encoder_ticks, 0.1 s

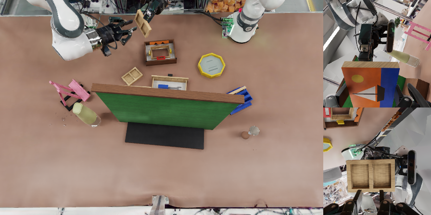R joints 21 -10 6 -147 76 93 61, 204 -120 327, -58 79 -20, -80 -50 34, 31. L joints -78 15 -21 -135 112 95 -83, 163 -72 291, 87 -50 4, -16 -36 -92, 75. Camera 870 30 1042, -34 -1 -94, 0 100 -2
2290,1936,2121,377,2916,3103,2747,31,1164,2215,1804,516,3326,3134,1109,75

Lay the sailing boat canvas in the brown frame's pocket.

2290,1936,2121,377,2916,3103,2747,31,1160,2209,1807,511,3328,3134,1108,35
